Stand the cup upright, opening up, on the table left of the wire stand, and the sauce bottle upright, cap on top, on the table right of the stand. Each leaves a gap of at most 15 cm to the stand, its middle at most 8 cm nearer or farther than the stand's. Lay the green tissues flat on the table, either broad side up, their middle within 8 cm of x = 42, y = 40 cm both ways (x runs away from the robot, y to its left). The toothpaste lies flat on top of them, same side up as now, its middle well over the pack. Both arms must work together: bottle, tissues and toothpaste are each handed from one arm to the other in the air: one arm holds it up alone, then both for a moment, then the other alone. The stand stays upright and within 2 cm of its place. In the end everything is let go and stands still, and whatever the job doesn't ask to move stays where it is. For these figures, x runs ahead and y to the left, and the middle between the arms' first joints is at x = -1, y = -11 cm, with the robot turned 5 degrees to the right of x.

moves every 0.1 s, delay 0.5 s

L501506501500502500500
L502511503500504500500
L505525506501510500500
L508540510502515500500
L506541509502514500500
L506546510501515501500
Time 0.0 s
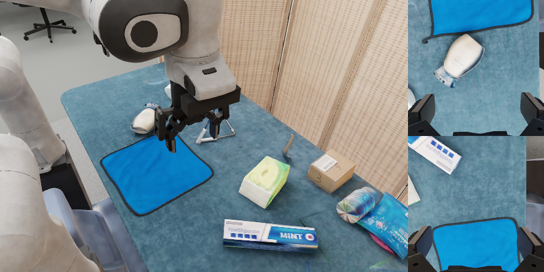C541 R495599354499600502411500454085e391516296 L436600463499600500412499452085e332516407

L507548511501517501500
L508551513502519500500
L506540510501515500500
L506542509501515501500
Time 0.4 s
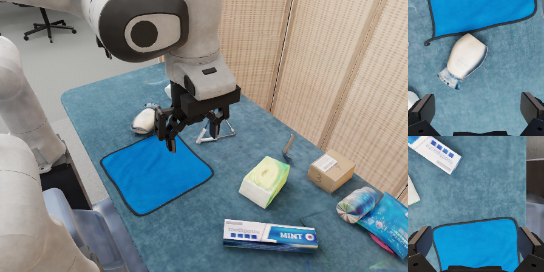C541 R495599354499600502411500454085e391516296 L437605465500600501409501459085e334515408

L507544510502517501500
L509549512503519501500
L506540508502515501500
L506543508501515501500
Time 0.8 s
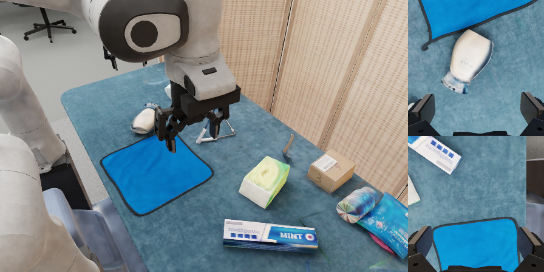C541 R495599354499600502411500454085e391516296 L439616468501600502404501473085e340512412

L507545510501516501500
L508550512502519501500
L505541509502514501500
L504540508501513501500
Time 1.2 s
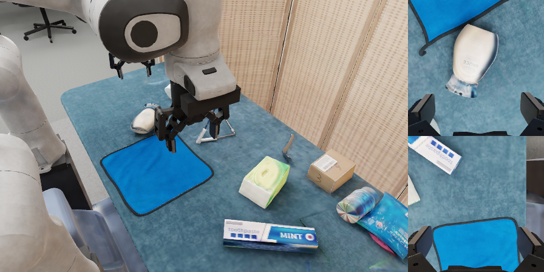C541 R495599354499600502411500454085e391516296 L441627470501600505401501487085e348509417

L504537507501511501500
L504535507501511501500
L504533506501510501500
L503528505501509501500
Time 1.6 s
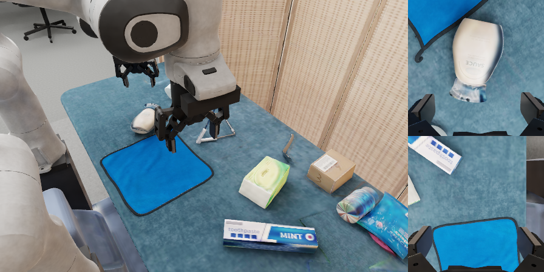C541 R495599354499600502411500454085e391516296 L443638473502600506400501502085e358508423

L503524505501507501500
L503520505501505500500
L503518506501505500500
L503516506501504500500
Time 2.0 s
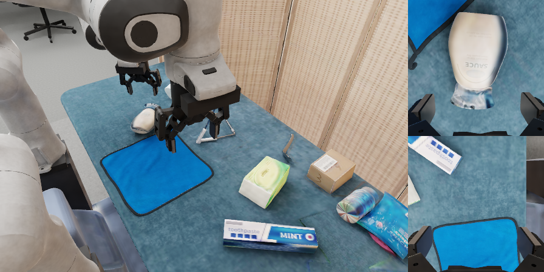C541 R495599354499600502411500454085e391516296 L445647475502600507401501511085e367508428

L503516506501504501500
L503515505501504501500
L503513505501504501500
L502511505501503500500
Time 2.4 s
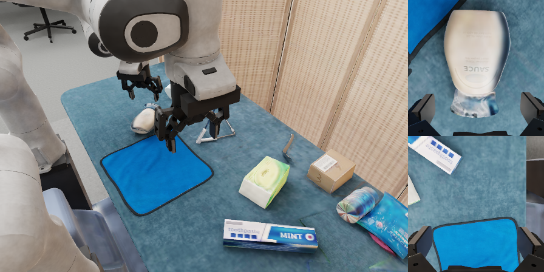C541 R495599354499600502411500454085e391516296 L445653475502600507401501516085e373509431

L502509504
L502508504
L501507504
L501506504
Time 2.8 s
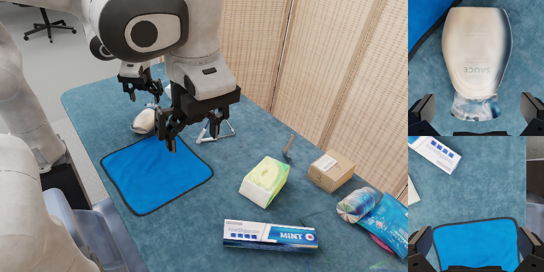C541 R495599354499600502411500454085e391516296 L445655476502600507402500518085e376509433

L501505503
L501504502
L501502500
hold
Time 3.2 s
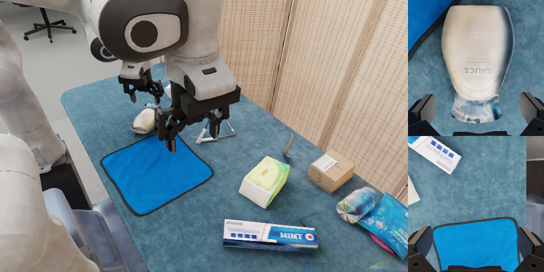C541 R495599354499600502411500454085e391516296 L446656476502600508402500518085e377510433

hold
hold
hold
hold
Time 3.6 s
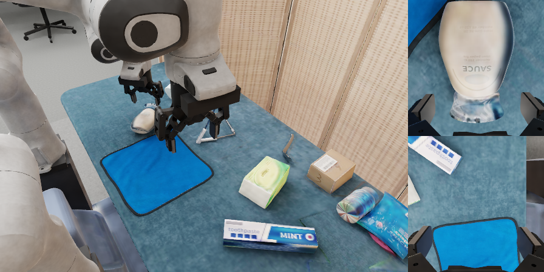C541 R495599354499600502411500454085e391516296 L446658477502600508402500520085e379510434

L500503500
L500507501
L499517501
L499527502
L498536502
L499541502
L500538503
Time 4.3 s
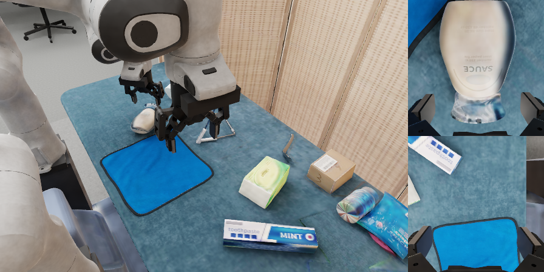C541 R495599354499600502411500454085e391516296 L446658477502600508402500520085e380510435

L501532503
L502521503
L503512503
L503505502
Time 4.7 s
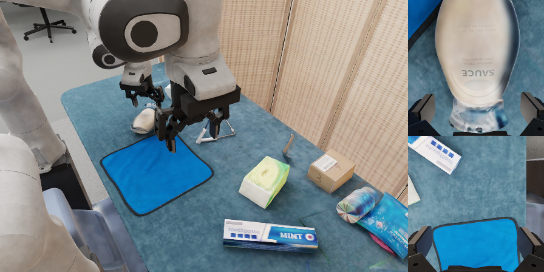C541 R495599354499600502411500454085e391516296 L446664477503600508402501521085e385512437

L503502501
L502501500
hold
L501501500500498500460
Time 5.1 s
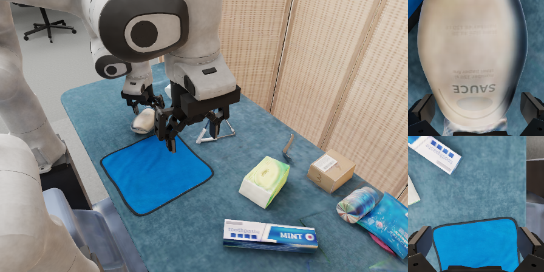C541 R495599354499600502411500454085e391516296 L445673478502600508402500522085e394516442

L501501500500499500460
L500501500499500500460
L500501500499500500460
L500501500499500500460
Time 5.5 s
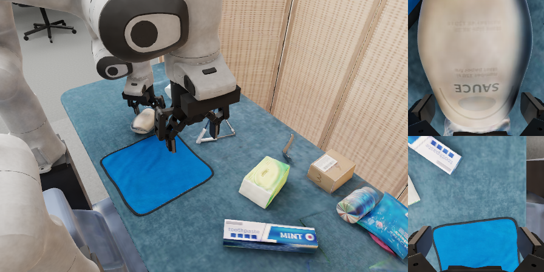C541 R495599354499600502411500454085e391516296 L446673478502600508402500522085e395517442

L500501499499500500460
L500501499499500500460
hold
hold
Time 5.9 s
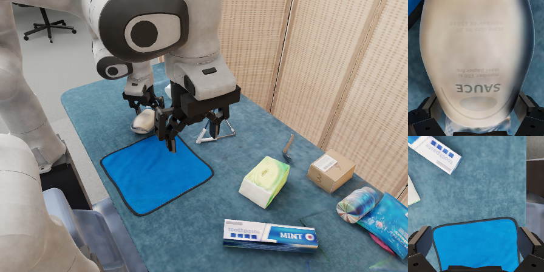C541 R495599354499600502411500454085e391516296 L446673478502600508402500520071e395517442

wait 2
L500500499
L500499499
L500491499
L500484499
L500475497498496502490
L500466494498493503490
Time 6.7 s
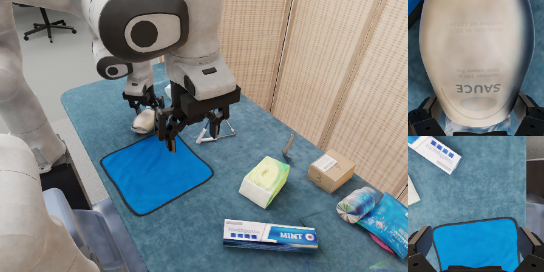C541 R495599354499600502411500454085e391516296 L446673478502600508402500520070e395517442

L501461490496487504490
L502461485495482505490
L502464480493478506490
L503468477493475507490
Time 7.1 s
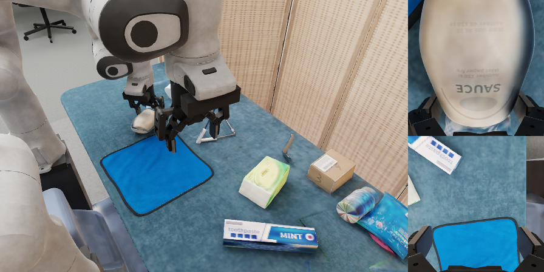C541 R495599354499600502411500454085e391516296 L446673478502600508402500520070e395517442

L503471475493474508490
L504473474493474508490
L504473474493474509490
L504473474493474510490
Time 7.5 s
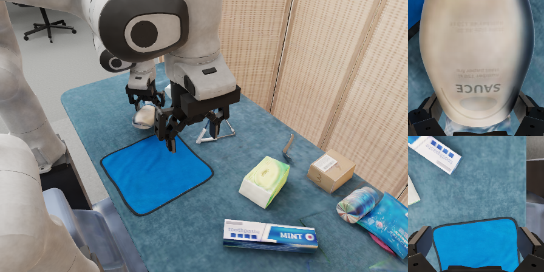C541 R495599354499600502411500454085e391516296 L446667477496600505400496507070e390514439

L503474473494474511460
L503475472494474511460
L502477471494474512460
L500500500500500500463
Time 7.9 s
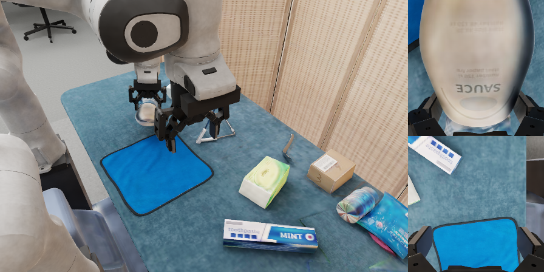C541 R495599354499600502411500454085e391516296 L447662472488599498402488482066e387512437

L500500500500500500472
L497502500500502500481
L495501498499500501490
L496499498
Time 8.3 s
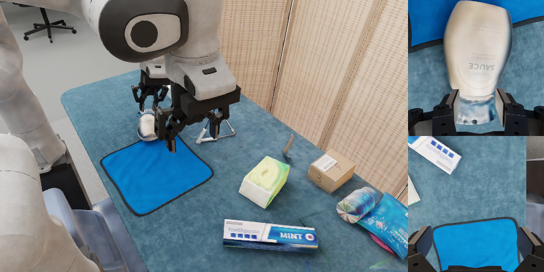C541 R495599354499600502411500454085e391516296 L448657467479597490412477458033e386512435

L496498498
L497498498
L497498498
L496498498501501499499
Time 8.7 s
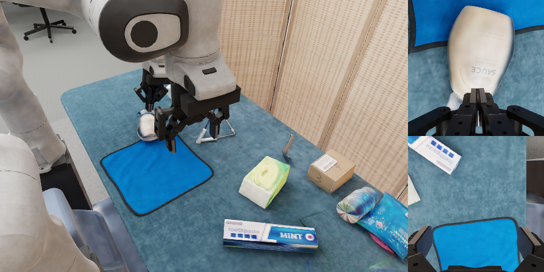C541 R495599354499600502411500454085e391516296 L449656467479597489414476455001e387512435

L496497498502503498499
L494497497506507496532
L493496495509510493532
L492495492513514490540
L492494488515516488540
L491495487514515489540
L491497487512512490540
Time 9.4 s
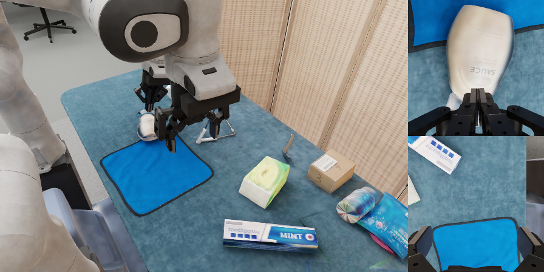C541 R495599354499600502411500454085e391516296 L449657467479597490413477456003e387512435

L493499489508508492540
L495500492505505494537
L497499495502503496529
L498498497501501498520
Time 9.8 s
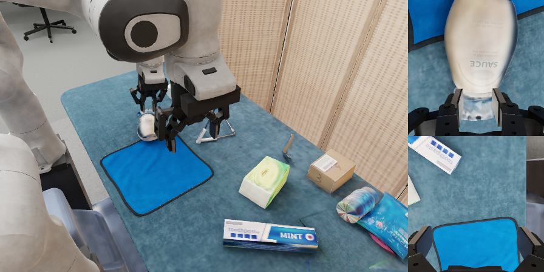C541 R495599354499600502411500454085e391516296 L448658468486599505407489466035e383511433

L499497499501501498512
L499496499
L499496499
L498497499
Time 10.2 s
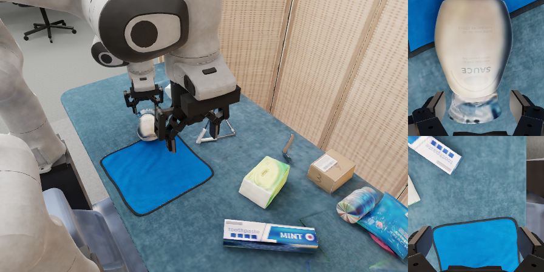C541 R495599354499600502411500454085e391516296 L446658466493599514404497474069e379510432

L498497499
L498497499
L499498499
hold
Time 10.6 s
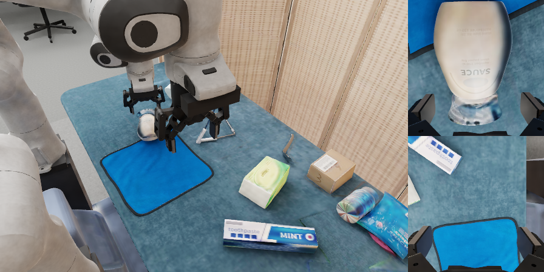C541 R495599354499600502411500454085e391516296 L446659465494599515403498475085e379510431

hold
hold
hold
hold
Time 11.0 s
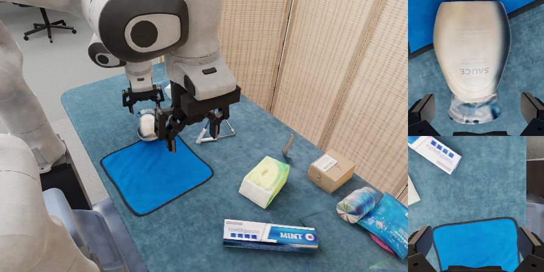C541 R495599354499600502411500454085e391516296 L446658465495599515403499475085e378509431

L500505501
L500509502
L500519503500499501500
L500529504
L500539505
L500546507498498501500
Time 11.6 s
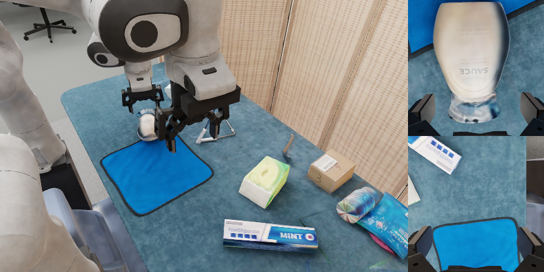C541 R495599354499600502411500454085e391516296 L446657465496599515403500475085e377509431

L501543508
L503537511
L505527511
L504520510
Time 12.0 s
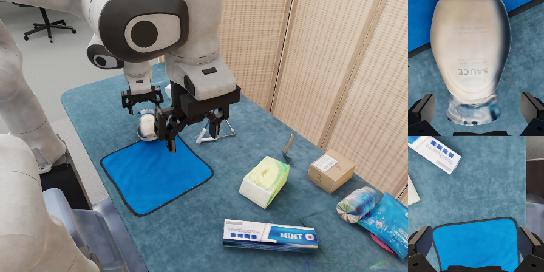C541 R495599354499600502411500454085e391516296 L445660465496599517403501475085e380510432

L501516507500500503500
L499513506500500503500
L498512505500500503500
L498511505500500503500
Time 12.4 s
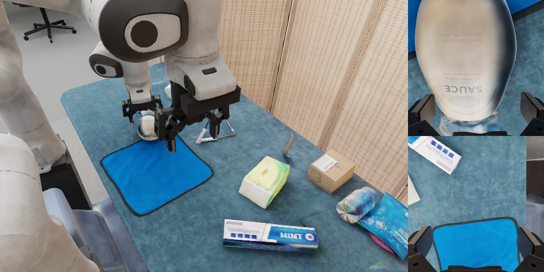C541 R495599354499600502411500454085e391516296 L445669465498599515404502474085e389513438

L498511505500500503460
L498511505500500503460
L498509503500500503460
L499506501500500502460
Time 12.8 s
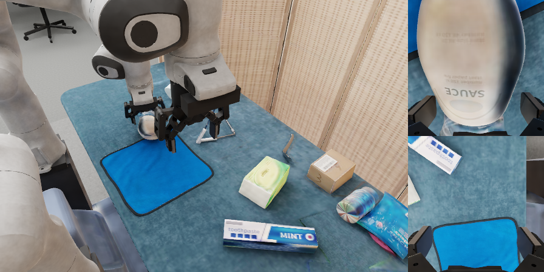C541 R495599354499600502411500454085e391516296 L446671466498599515404502474085e392515439

L498504500500500502460
L498504500500500502460
L498504500500500502460
L498504500
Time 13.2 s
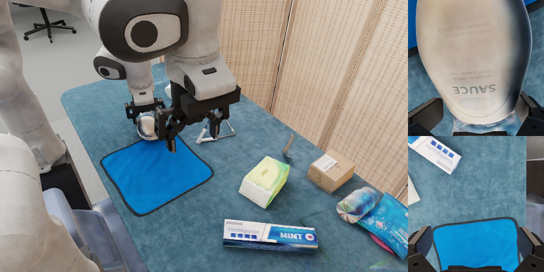C541 R495599354499600502411500454085e391516296 L445672467497599515404501473073e393515440

L498504500
L498504500
L498504500
L498504500
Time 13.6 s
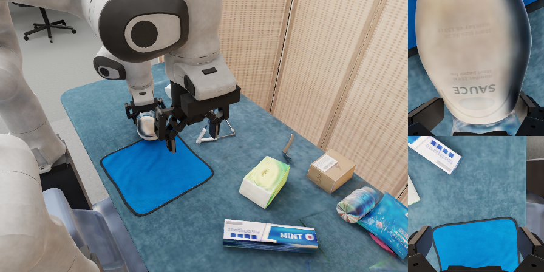C541 R495599354499600502411500454085e391516296 L445672467497599515404501473072e393515440

L498503501
L498496500
L498489500
L499478498499497503490
L499469495498494504460
L499466490497489506460
L499465485495484508460
L499467480494481510460
L500468476493479511460
L501469473493478512460
L503469471494477512462
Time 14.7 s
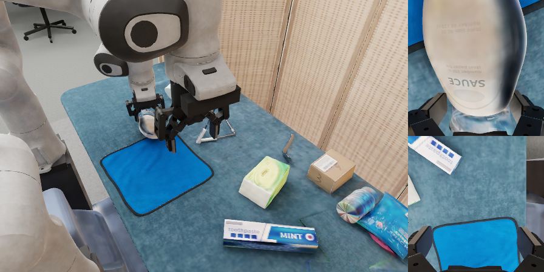C541 R495599354499600502411500454085e391516296 L446668468495599514405499468060e389513437

L505467471495476512466
L506467470495476512471
L507467469496475512482
L508467470497475512500
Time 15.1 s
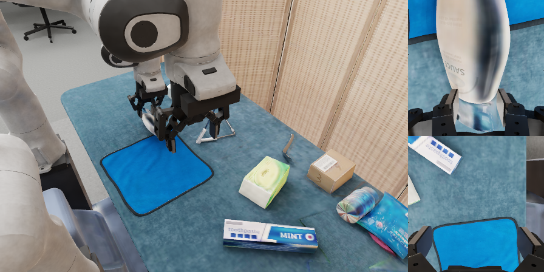C541 R495599354499600502411500454085e391516296 L446660466483598508414489450036e385511434

L500500500500500500500
L500500500500500500500
L496503500
L497498497
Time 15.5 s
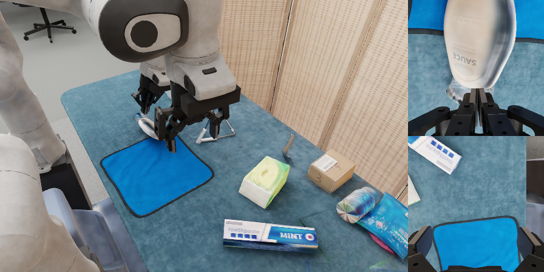C541 R495599354499600502411500454085e391516296 L446654460470595499431477431002e385511432

L500495497
L501493497
L501493497
L501493497
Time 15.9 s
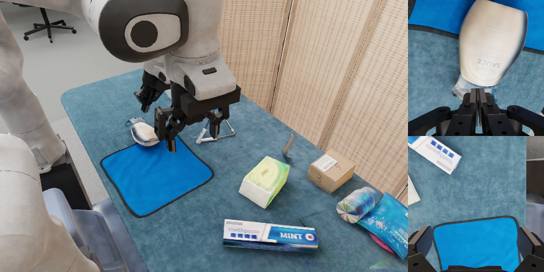C541 R495599354499600502411500454085e391516296 L447652459465594496439475425001e385511432

R497503505 L500491498500498498499
R495505509 L499491499500496497499
R488511521 L496489502500491496540
R482518532 L492489503499487494540
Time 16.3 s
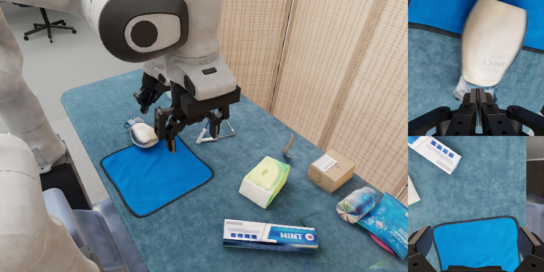C541 R495599354499600502411500454085e391516296 L446653459464593496440474425001e386512433

R483519532 L491491502499488495540
R481522535 L489490503499486494540
R481524537 L490490503499485493540
R480525540 L490490503499483492533
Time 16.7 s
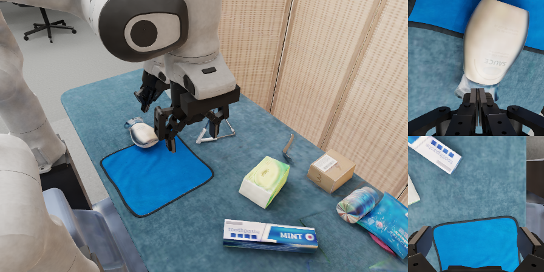C541 R495599355499600502411500454085e391516296 L447651460466594496441475423003e385511432

R484520531 L491492502500487494525
R484521532501501501500 L490492502499486494516
R483522534 L491491502499485494508
R480524539502500501500 L491491503499483493500
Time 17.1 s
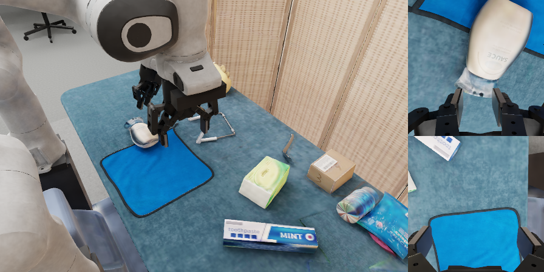C541 R490603363499600502412500453085e392516297 L445648462470595492450477417035e381510431

R484520531 L492493502499487494500
R483521532 L491492502499487494500
R482522534502501502500 L491492502498485494500
R480525539503500502500 L491491503498483493500
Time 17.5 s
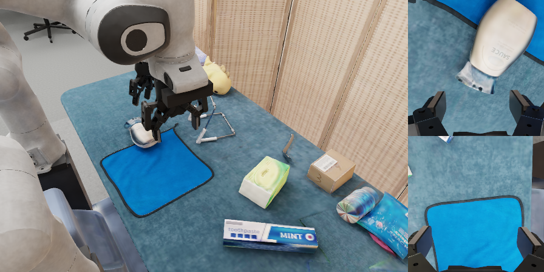C541 R485608373499600502412500453085e395514298 L443646464476596488461479410064e376509430

R484521531 L493493502498487494500
R483521532 L492492503498486494500
R482522535502500502500 L492491502497485494500
R479523541502500502500 L492490503497483494500
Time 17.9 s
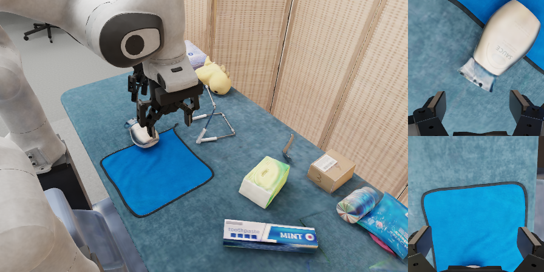C541 R480613382499600503413500452085e399513301 L442643466482597485473480406064e371508429

R484518533 L493493502498487495500
R483519536502500502500 L492492502497487495500
R483519539502500503500 L493492502496485495500
R480521544502500503500 L492491503496483495500
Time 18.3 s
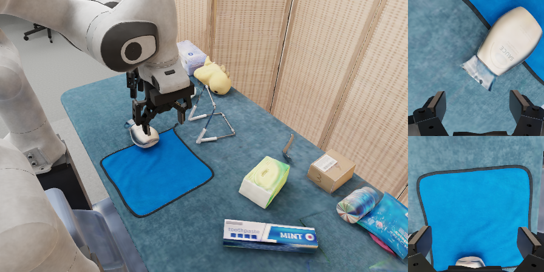C541 R475619390498600504413500450085e403511304 L440641469489598481485480403064e367508428

R484517536502501503500 L493493501497487496500
R483519538502500503500 L492492501496487496500
R483520540502500503500 L492491500495485496500
R480522544502500503500 L491489501494483495500
